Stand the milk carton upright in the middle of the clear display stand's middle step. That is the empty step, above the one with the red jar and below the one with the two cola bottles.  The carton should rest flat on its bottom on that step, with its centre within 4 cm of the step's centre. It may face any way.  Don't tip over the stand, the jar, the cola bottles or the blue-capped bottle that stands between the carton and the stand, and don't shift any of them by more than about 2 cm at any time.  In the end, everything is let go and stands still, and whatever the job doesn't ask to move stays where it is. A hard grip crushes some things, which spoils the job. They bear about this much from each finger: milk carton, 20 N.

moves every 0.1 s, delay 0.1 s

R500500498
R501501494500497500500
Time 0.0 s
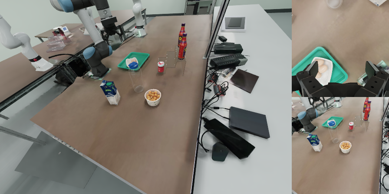C549 R436575451503600499409502458085

R502503486500494500500
R503505477500490500500
R504508466500486501500
R503510457500483501500
R503513447500479501500
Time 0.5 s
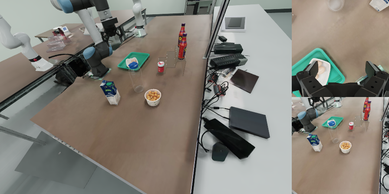C549 R436576446503600499413502452085

R500515439499476501500
R498518432499473501500
R494520427499471501500
R490523423500470501500
R486525421500469501500
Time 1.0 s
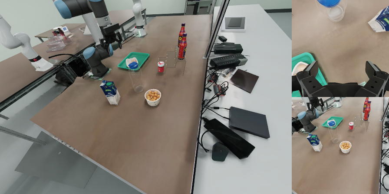C549 R437581428502600499428501431085

R482527420500469501500
R478528421500469501500
R475528423500469501500
R472528427500470501500
R470528432500472501500
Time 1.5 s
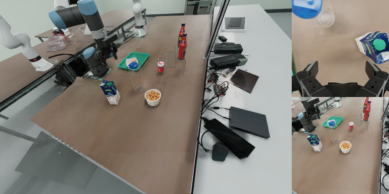C549 R432588404501600500454500411085

R470527438500474501500
R471525445500477501500
R474522454500481501500
R477518463500484501500
R483513474500489501500
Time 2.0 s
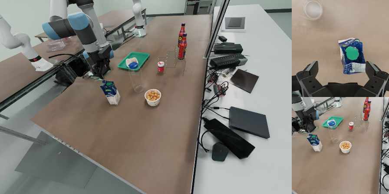C549 R424596386501600500478500402085

R488509483501493501500
R493506490501496501500
R496503495
R497502497
R498502499
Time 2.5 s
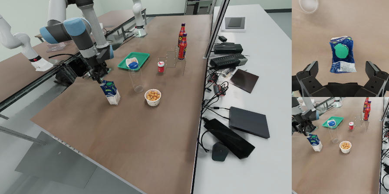C549 R421598381500600500486500401085

R498502500
R498501500
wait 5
R502506500499498499500
R503518499499495499500
R504525499499494499500
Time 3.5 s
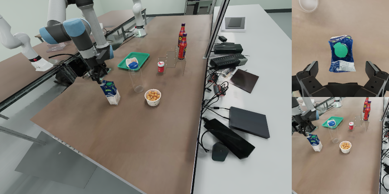C549 R421599381500600500487500401085

R504523499500495500500
R503517500500496500500
R502510501
R502506501
R501504502
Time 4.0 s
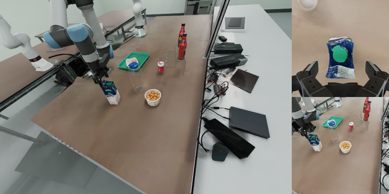C549 R421604380500600500491500400085

R501503502
R501502502
R501501501
hold
hold
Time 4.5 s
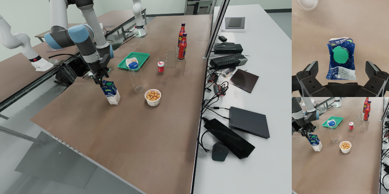C549 R422605380500600500492500400085

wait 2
R500511499
R500532500
R500543500
R500538501
R500527501
R500515501
R500507500
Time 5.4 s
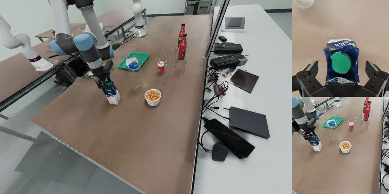C549 R422614380500600500492500400085

R500503500
hold
hold
hold
hold
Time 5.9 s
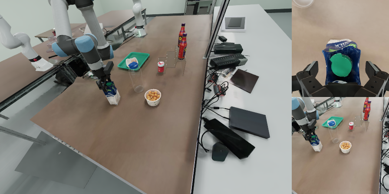C549 R422616380500600500492500400085

R500499500500500500465
R500499500500500500465
R500499500500500500465
hold
R500499500500500500479
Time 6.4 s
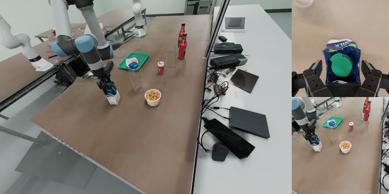C549 R422616381500600500492500400064

R500499500500500500493
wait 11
R500492499
R500478499
R500471500
R500474500
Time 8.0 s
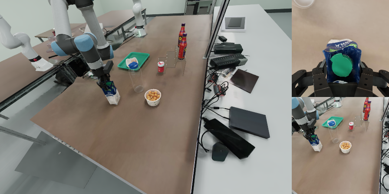C549 R422614380500600500492500400050

R500481500
R500489500
R500495500
R500498500
hold
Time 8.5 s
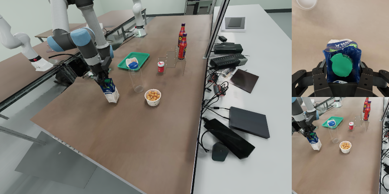C549 R422609380500600500492500400050

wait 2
R502499503500501500500
R506495511500503500500
R512489523500507500500
R519482538500511500500
R525476555500515500500
R528471570500519500500
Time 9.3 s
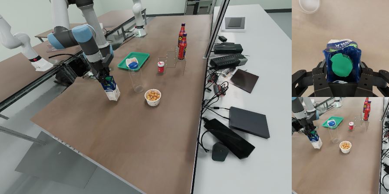C549 R424606385500600500487500401050

R529468583500522500500
R527467593501525500500
R523467599501526500500
R517469602501527500500
R511472602501527500500
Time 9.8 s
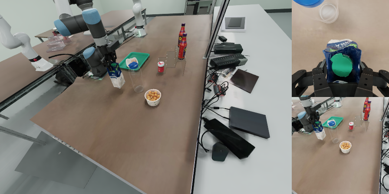C549 R433595409500600500464500407050

R506476598500526500500
R501480590500524500500
R497484579500521500500
R494488565501517500500
R494493548501512500500
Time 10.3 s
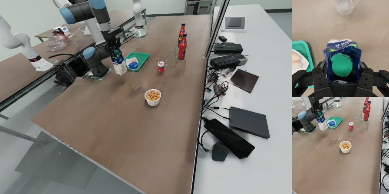C549 R435587437500600500441500419050

R495497531501508501500
R497500518501505501500
R498501510
R499502505
R499502503
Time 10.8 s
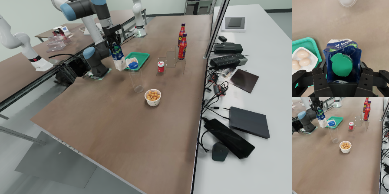C549 R433585446500600500434500425050

R499502501
R499502501
R499502500
hold
hold
hold
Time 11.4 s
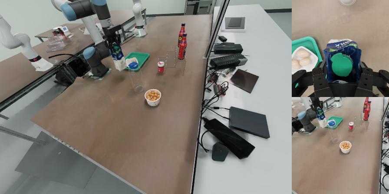C549 R433586447500600501434500425050

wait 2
R502499499
R507496498499502499500
R514492496499504499500
R524487493499507499500
R534482491500510500500
R545478490500514500500
R556476490500517500500
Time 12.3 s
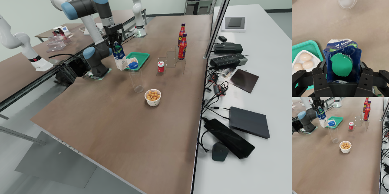C549 R438584446500600500430500428050

R567475491500519500500
R577475493500522500500
R586477496500523500500
R594480501500525500500
R601484507500526500500
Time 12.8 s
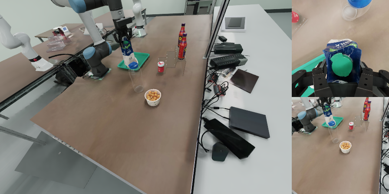C549 R458577443500600500417500444050

R607489514500527500500
R610495521500528500500
R612501528500528500500
R611507536500527499500
R608512542500527499500
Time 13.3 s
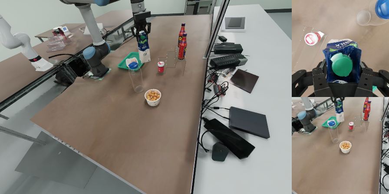C549 R489574447499600500405500469050

R603516548500526499500
R597519552500524500500
R589522554500523500500
R580523554500521500500
R569523552500518500500
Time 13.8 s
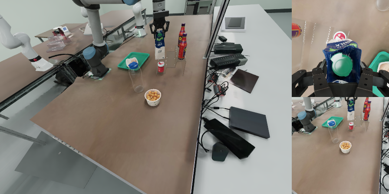C549 R519579461500600500400500495050

R557521547500515500500
R545518539500512500500
R532514530500509500500
R521509520500506500500
R512505512500504500500
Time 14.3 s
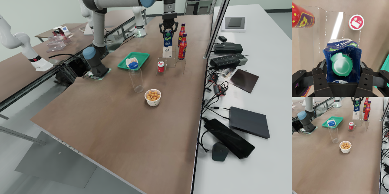C549 R535585474500600500401500511050

R507502507
R504501504
R502500503
R502500502
hold
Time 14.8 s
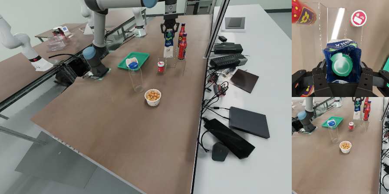C549 R537586476500600500401500513050

hold
hold
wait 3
R503508499
R509523497
R512530496500501500500
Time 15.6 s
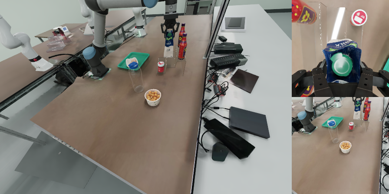C549 R537586476500600500401500513050

R510527496
R507520497
R503513498
R501507499
R500505499
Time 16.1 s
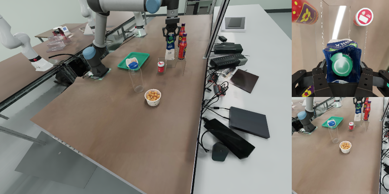C549 R540592476500600500401500514050

R500503499
hold
hold
hold
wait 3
R499501499500500500535
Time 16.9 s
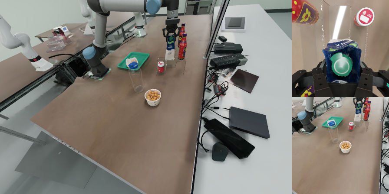C549 R540593476500600500401500514050

R499501499500500500535
R499501499500500500535
R499500500500500500534
R499499500500500500521
R500498500500500500507
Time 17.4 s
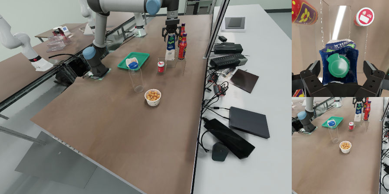C549 R540594476500600500401500514081

hold
R500498500
R500498500
R500498500
R500498500
R500498500
R500498500
R500498500
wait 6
R502488500
R503460500
R502433501
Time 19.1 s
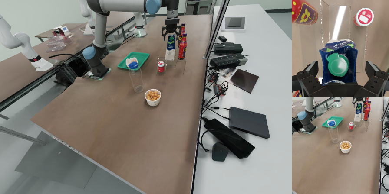C549 R540592475500600500401500514085

R501427501
R500442501
R499462501
R499480501
R500492501
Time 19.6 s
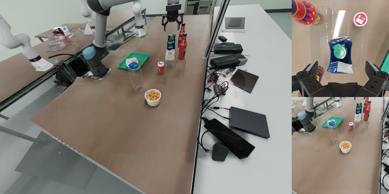C549 R541575475500600500401500514085

R500498501
hold
R500502501
R500502501
R500502501
R501502501
R501502501
hold
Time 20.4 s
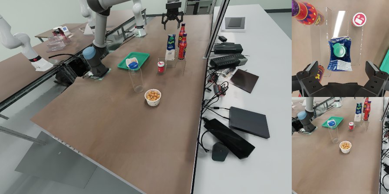C549 R540573476500600500401500514085

hold
hold
hold
hold
hold
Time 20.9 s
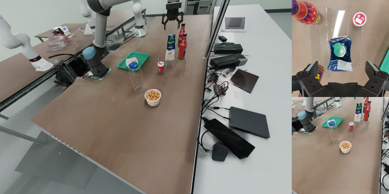C549 R541573476500600500401500514085

hold
hold
hold
hold
hold
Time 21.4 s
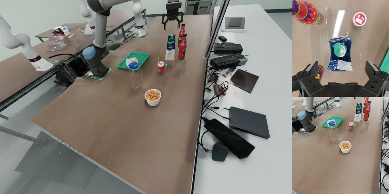C549 R541573476500600500401500514085

hold
hold
hold
hold
hold
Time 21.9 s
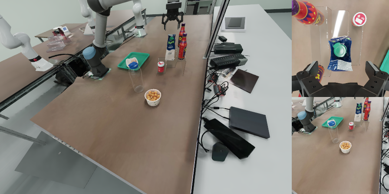C549 R541573476500600500401500514085

done
